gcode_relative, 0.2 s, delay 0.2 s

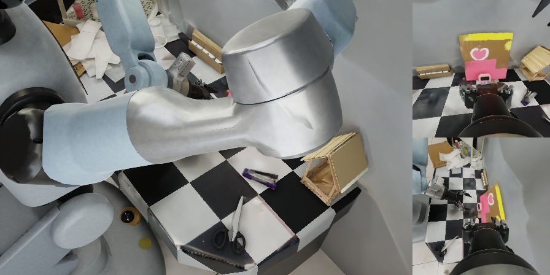R 530 -138 291, 19 38 -91, 98 -10 16, 60. L 490 -10 106, 76 -8 -64, -10 -99 0, 95. Camera -29 -609 930, 38 50 -78, 81 -59 1

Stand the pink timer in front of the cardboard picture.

M2
